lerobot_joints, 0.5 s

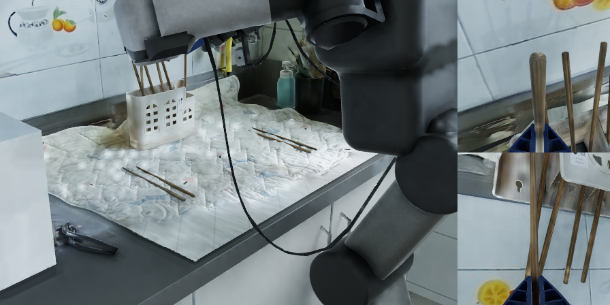R joints -39 -18 12 -106 -20 68 97, 576 -56 242, 76 34 -55, -42 91 -2, 5. L joints -65 58 -61 -103 25 46 28, 590 91 244, 82 -32 -48, -36 -93 0, 5. Camera -484 978 547, 62 -69 -37, -75 -67 0
{"right_j1.pos": -38.8, "right_j2.pos": -17.9, "right_j3.pos": 12.5, "right_j4.pos": -105.8, "right_j5.pos": -19.7, "right_j6.pos": 67.9, "right_j7.pos": 96.7, "right_grip.pos": 5, "left_j1.pos": -65.2, "left_j2.pos": 57.8, "left_j3.pos": -61.1, "left_j4.pos": -103.4, "left_j5.pos": 24.8, "left_j6.pos": 45.6, "left_j7.pos": 28.3, "left_grip.pos": 5}

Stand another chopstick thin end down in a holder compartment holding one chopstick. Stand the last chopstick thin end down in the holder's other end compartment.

{"right_j1.pos": -49.1, "right_j2.pos": -17.7, "right_j3.pos": 13.8, "right_j4.pos": -86.5, "right_j5.pos": -23.8, "right_j6.pos": 69.3, "right_j7.pos": 100.9, "right_grip.pos": 0, "left_j1.pos": -68.5, "left_j2.pos": 50.9, "left_j3.pos": -63.8, "left_j4.pos": -88.7, "left_j5.pos": 37.2, "left_j6.pos": 43.5, "left_j7.pos": 36.5, "left_grip.pos": 0}
